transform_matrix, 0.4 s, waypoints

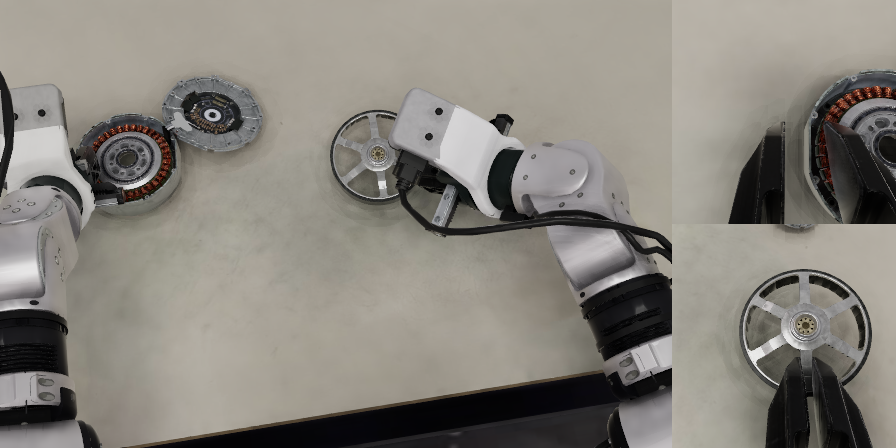R 423 -75 47, 52 60 -60, 84 -48 25, 7. L 472 223 35, 76 2 -64, 4 -100 1, 22. Camera 70 30 692, 43 -5 -90, -11 -99 0
right matrix: 0.137 0.841 0.523 0.423 0.638 -0.479 0.603 -0.075 0.757 0.251 -0.603 0.047; gripper: 0.007
left matrix: 0.644 0.040 0.764 0.472 0.035 -0.999 0.022 0.223 0.764 0.012 -0.645 0.035; gripper: 0.022

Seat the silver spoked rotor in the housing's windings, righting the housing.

right matrix: 0.141 0.841 0.522 0.422 0.634 -0.481 0.605 -0.076 0.760 0.246 -0.601 0.047; gripper: 0.000
left matrix: 0.648 0.029 0.761 0.471 0.031 -0.999 0.013 0.221 0.761 0.015 -0.649 0.035; gripper: 0.000
